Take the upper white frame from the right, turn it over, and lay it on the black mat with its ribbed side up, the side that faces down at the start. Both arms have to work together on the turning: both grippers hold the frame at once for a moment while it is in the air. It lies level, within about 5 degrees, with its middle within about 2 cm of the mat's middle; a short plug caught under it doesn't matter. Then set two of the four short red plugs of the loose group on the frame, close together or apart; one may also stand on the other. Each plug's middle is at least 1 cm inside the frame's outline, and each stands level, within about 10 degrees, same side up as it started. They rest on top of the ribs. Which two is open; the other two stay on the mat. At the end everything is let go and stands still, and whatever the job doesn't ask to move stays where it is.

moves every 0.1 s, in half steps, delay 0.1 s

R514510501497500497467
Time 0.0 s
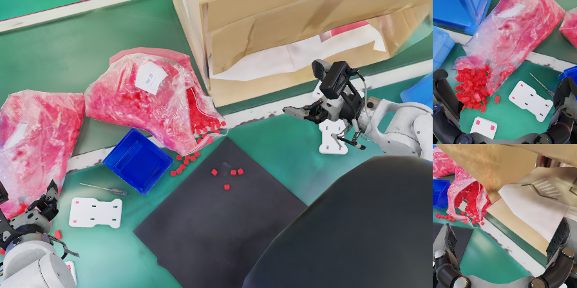C573 R535703352417523551553503585121e617690246 L398706290456561566584501555120e465694186

R528518502495498494467
R565546504489498485477
R593566505484498479494
R609578507481498476500
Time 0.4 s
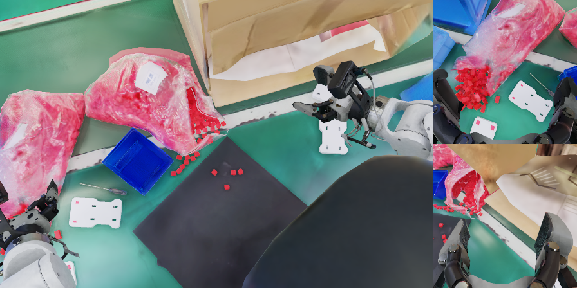C573 R546710352418533547552504586089e623686248 L398706290456561566584501555120e465694186

R610576506481496476500e571450528
R610576509480496472500e576442540
R610578509478496469500
R603574516472494463500
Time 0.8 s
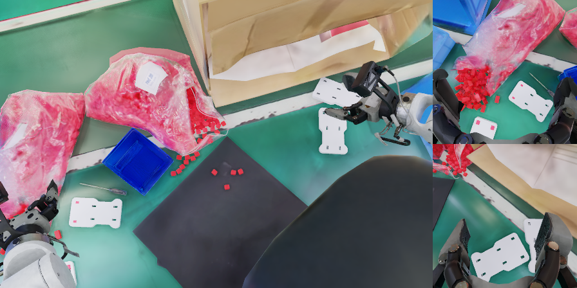C573 R564723353424550540550507586089e633678254 L398706290456561566584501555120e465694186

R596570524468494459500
R582558531468492459500e551436610
R573554531468492459500e539436618
R560548525471492462500
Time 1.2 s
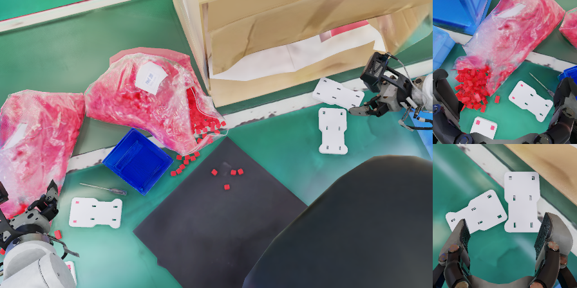C573 R583738359442579520549513586089e643668272 L398706290456561566584501555120e465694186

R551540521476494468500
R530524516485496481500
R516512512492498491500
R507504505
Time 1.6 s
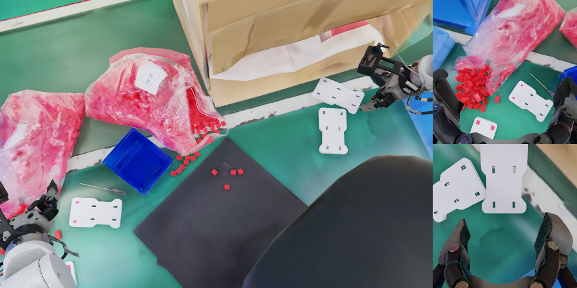C573 R590743361454588509549516586089e644662285 L398706290456561566584501555120e465694186

hold
hold
hold
R496504501499500496500
R493510501498500491500
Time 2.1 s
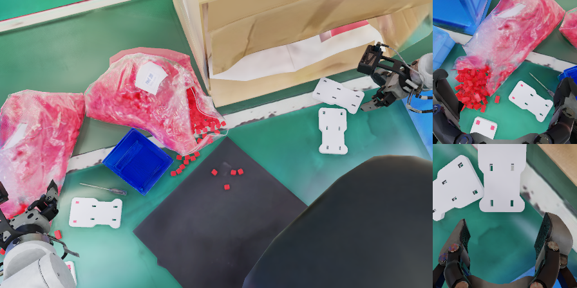C573 R591744362456589508549516586089e644661287 L398706290456561566584501555120e465694186

R490508498497498494500
R489508499497498494500
R489510499496498493500
R489508499497498494500
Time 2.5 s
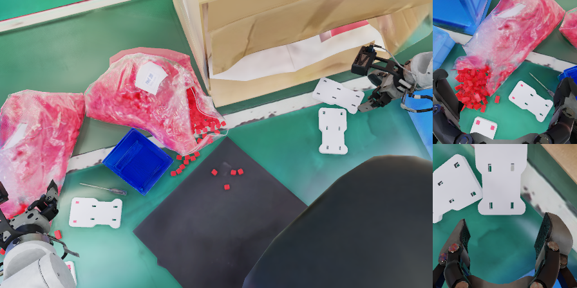C573 R589746362460592506549516586089e643661290 L398706290456561566584501555120e465694186

R492508500497498494500
R492512500496498493500
R493510501497500494500
R494510500
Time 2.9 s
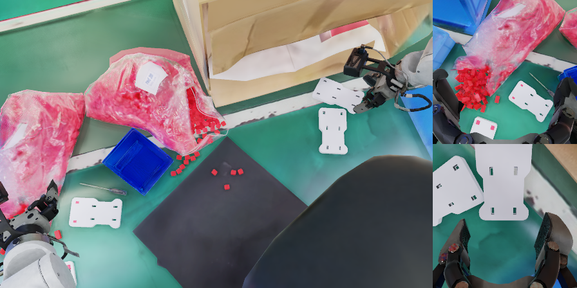C573 R587748362465593504549515586089e642660293 L398706290456561566584501555120e465694186

R496512498499500496500
R496512501
R496512501
R497514500
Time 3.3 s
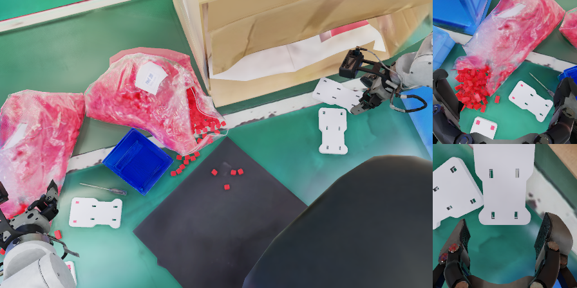C573 R586750361466594503549515586089e642660295 L398706290456561566584501555120e465694186

R499512499
R500510500
R500512500
R500512500
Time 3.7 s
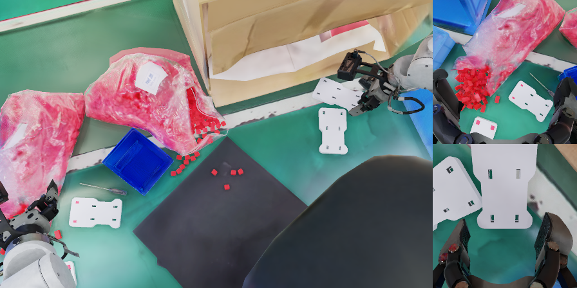C573 R586752361466594503549515586089e641661295 L398706290456561566584501555120e465694186

R500508500
R500506500
R500506500
hold
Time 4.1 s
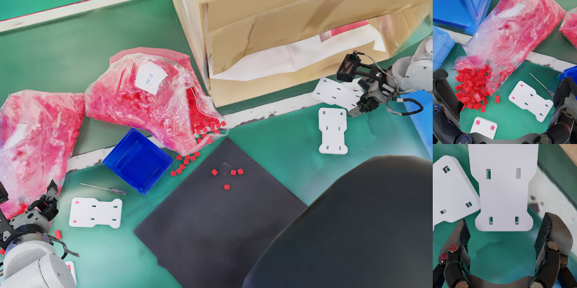C573 R586754361466594503549515586089e641661296 L398706290456561566584501555120e465694186

hold
hold
hold
R500500500500500500466 L500500500500500500470
R500500500500500500466 L500500500500500500470
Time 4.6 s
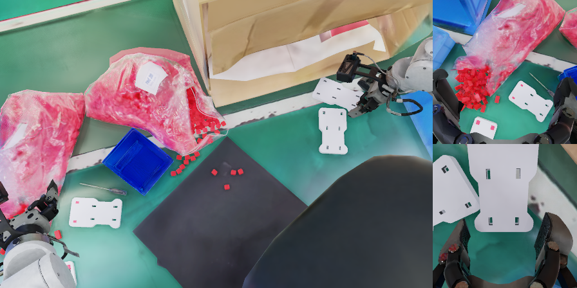C573 R586754361466594503549515586084e641661295 L398706290456561566584501555116e465694186

R500500500500500500476 L500500500500500500480
R500500500500500500483 L500500500500500500495
R500500500500500500483
R500500500500500500483
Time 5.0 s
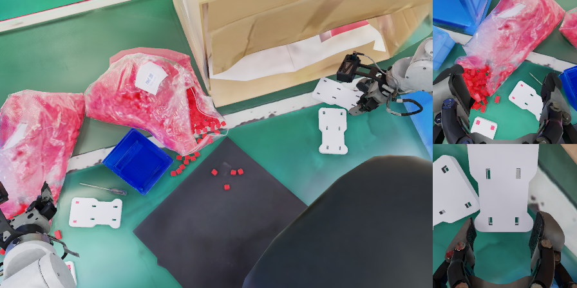C573 R586754361466594503549515586073e641661295 L398706290456561566584501555090e465694186

hold
R506494495 L511500501502502493500
R512488492 L521502503504504486500
R505464469494502505490 L545502505507508472500
R494442449489508512490 L568504507511512461500
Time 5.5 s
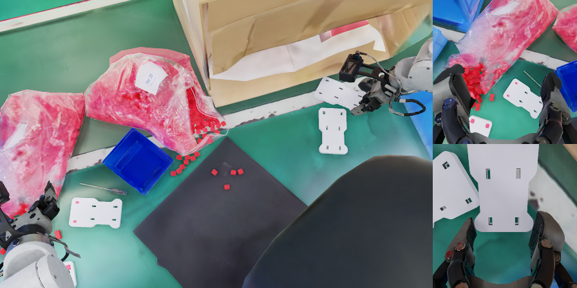C573 R587751359465594502550517585073e642661292 L403706291465563569585490552090e466694187

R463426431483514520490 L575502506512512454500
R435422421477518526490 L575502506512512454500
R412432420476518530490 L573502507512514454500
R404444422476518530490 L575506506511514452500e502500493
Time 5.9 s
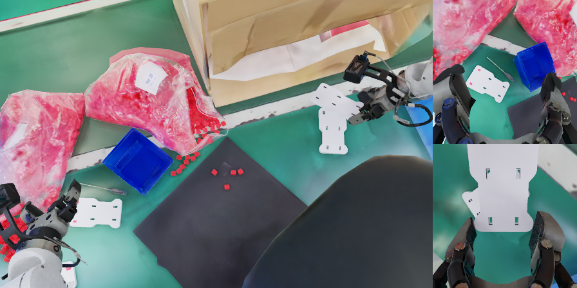C573 R578738346451587495555535576072e645661283 L417706293490564576582462542090e469695188

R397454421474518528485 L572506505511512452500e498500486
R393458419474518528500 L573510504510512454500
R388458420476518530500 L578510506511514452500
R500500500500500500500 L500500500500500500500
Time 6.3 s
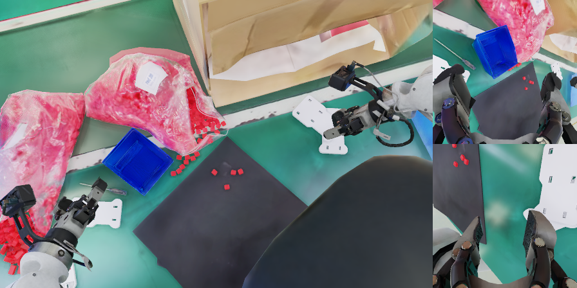C573 R555727330432572489555561557056e645664277 L435706295523553582565429528090e471696188

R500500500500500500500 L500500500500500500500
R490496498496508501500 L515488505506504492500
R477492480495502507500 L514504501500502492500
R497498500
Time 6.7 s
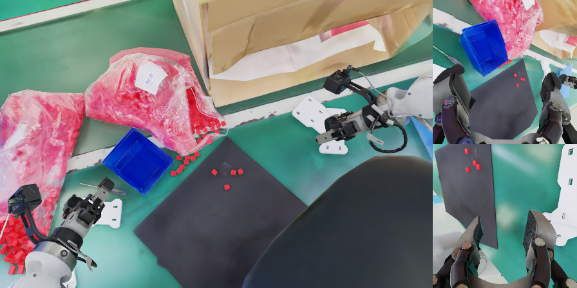C573 R555728330432572489556561557056e644665275 L435706295523553582565429528090e472696188

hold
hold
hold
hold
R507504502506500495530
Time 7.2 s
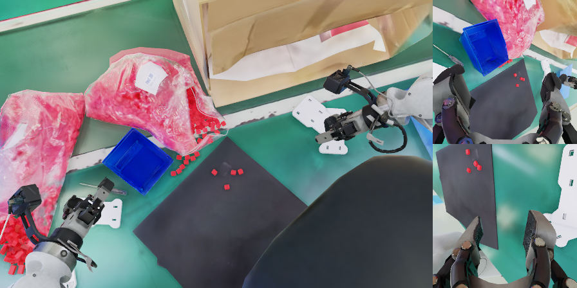C573 R555728330431572489555561557056e645665274 L435706295523553581565429528090e472696188

R515510505513500488530
R533524510530500476521
R549534515543500464505
R555536513546500461500
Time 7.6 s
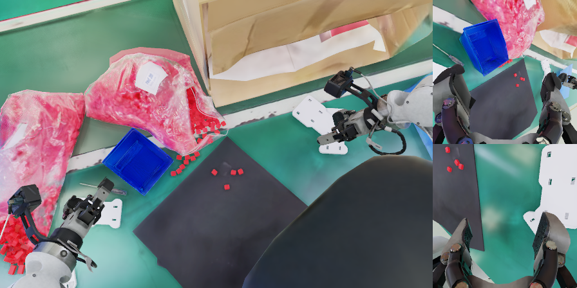C573 R560731333442581502563543565084e646663272 L435706295523553581565429528090e472696188

R553536511546500461500
R546534507539500465500
R537528502533500471500
R523518498519500483500
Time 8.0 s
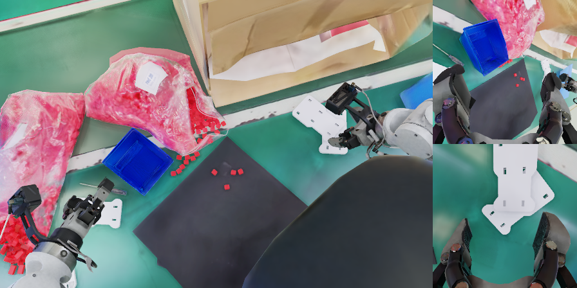C573 R571739337467588534570499572084e647660266 L435706295523553581565429528090e472696188

R509512492509498492500
R504504499
R502502496
hold
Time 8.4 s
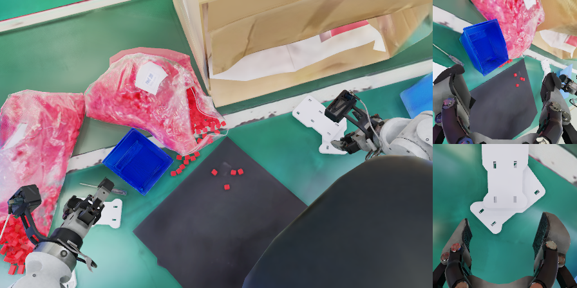C573 R572740337470588537569494572084e648659265 L435706295523553581565429528090e472696188

hold
R499504501497500497500
R496508504
R493508507497500497500
R495510507497500494500
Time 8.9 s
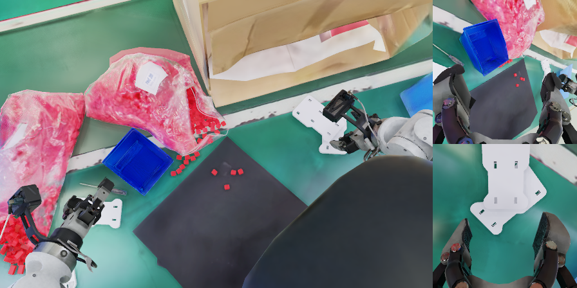C573 R572741337471589536569494572084e647660267 L435706295523553581565429528090e472696188

R494510508497500494500
R494510508
R495510507497500494500
R495512507496500493500
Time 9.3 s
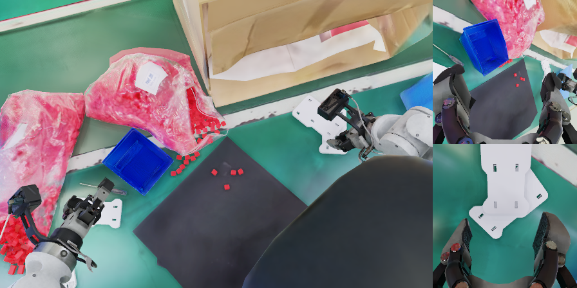C573 R571743338474590534569493572084e647661271 L435706295523553581565429528090e472696188

R494508508
R494508508497500497500
R495510507497500494500
R494508508
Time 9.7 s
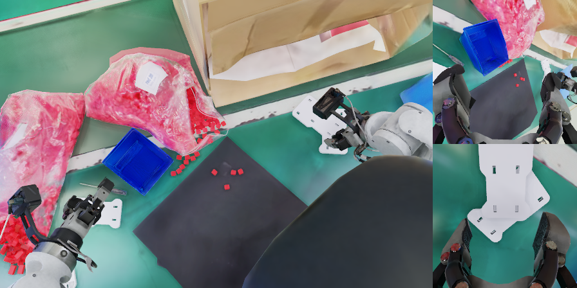C573 R569745339477592532569492572084e645663276 L435706295523553581565429528090e472696188

R495510507499500496500
R497512505
R497510505
R498512504
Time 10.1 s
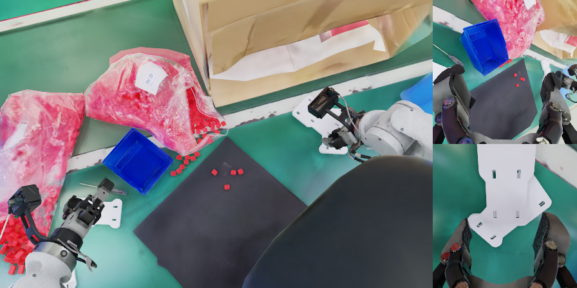C573 R568747340479592532569491572084e644664279 L435706295523553581565429528090e472696188

R500514506499500499500
R501512504
R501512504
R501514501
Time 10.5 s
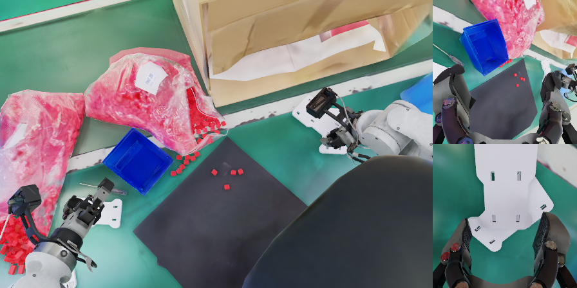C573 R568750341479593531569491572084e644666280 L435706295523553581565429528090e472696188

R501512501
R501508501
R501506501
R501504501
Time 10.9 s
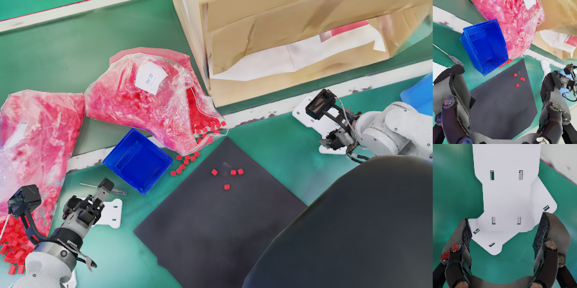C573 R569751341479593531568491572084e643666280 L435706295523553581565429528090e472696188

hold
hold
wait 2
R501502501500500500471
R500502500500500500471
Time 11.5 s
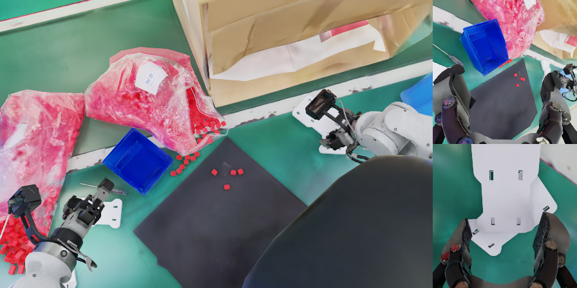C573 R569752341479593531568491572076e643666280 L435706295523553581565429528090e472696188

R500500500500500500479
R500500500500500500485
R500500500500500500485
R500500500500500500485
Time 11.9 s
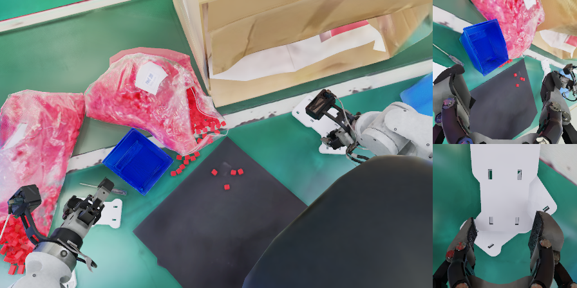C573 R569752341479593531568491572071e643666280 L435706295523553581565429528090e472696188

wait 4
R501492499 L507500502502502496500
R502482496 L513500502503502492500
R488456484494504508490 L527502503504506483500e486496478
R473434473488506516490 L540504502506508476500e482494474
R450426465481508530490 L544510501504508475500
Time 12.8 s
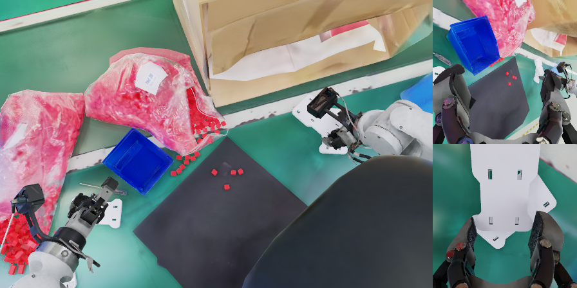C573 R567746339476593528570496571071e644666278 L439705295530548583559423524090e471696187

R433428458475512538490 L548510503506508471500
R423436450472514541490 L549506504507510469500e496498487
R414440449474512542490 L547506504506510471500e488496481
R407448441474512542490 L545512502504510475500
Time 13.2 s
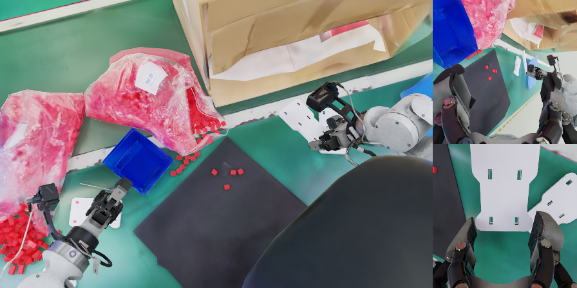C573 R551731328451586513572532562071e642670269 L450706296545534582541410515090e471696185

R406452437472512541490 L548510503506508473500
R403454434472514541490 L549508504506508471500e502500493
R404454435474514542490 L549506504506510471500e495498491
R402454432474512542490 L548510503504510472500
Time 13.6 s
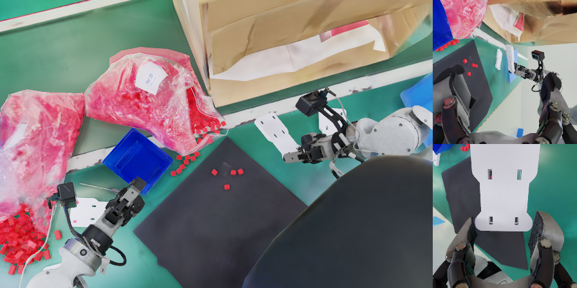C573 R532722315428570503563563546071e636677261 L459706297556520580523403508090e472696184

R405454432472512541490 L548506503506510471500
R403452431471512542490e448534436 L549506504506510471500e504500502
R405452432471512542490e444530432 L548508505506508471500e496500498
R403450434469512544490 L547510504506508473500
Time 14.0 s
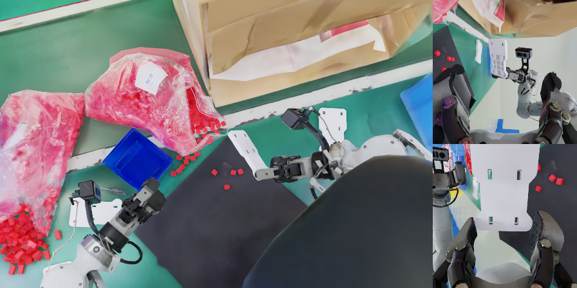C573 R516715303413550499547583529071e629682251 L468706298563505578504400503090e473696185

R405454432471512542490 L547508504506510473500
R417462440474512537490 L544504504507508475500
R429468448477510531490 L537504505504506478500e496498504
R455480468485506519490 L524504503502504487500e482496495
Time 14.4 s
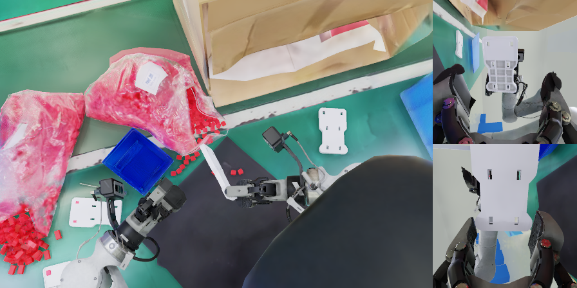C573 R497705290402521501521597507071e618685239 L477706299566487574484401497090e475697187

R477490480492502509490 L513510499499504496500
R493494495 L504502502
hold
hold
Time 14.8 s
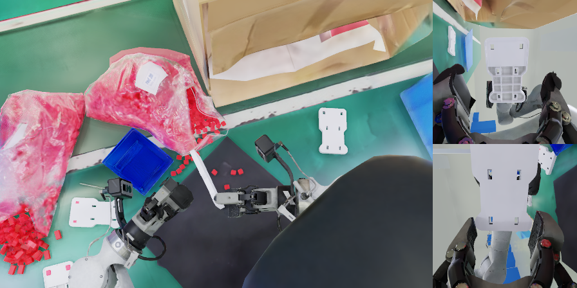C573 R494704288402517501517598504071e615686236 L478708299567486573482402498090e474696187

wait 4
L505498506
L512496511
L526492523500502503500
L537488532e489498512
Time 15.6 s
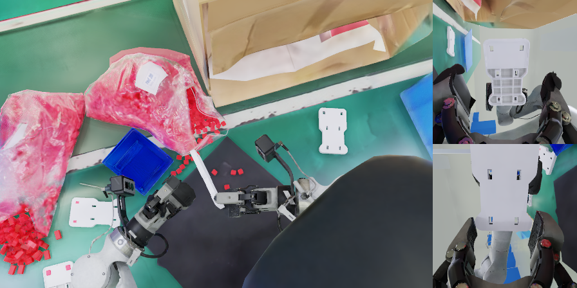C573 R494704288402517501517598504071e615686236 L480707300567487573482402498090e474696188

L535488533e487496512
L530494524
L520496520
L518498517
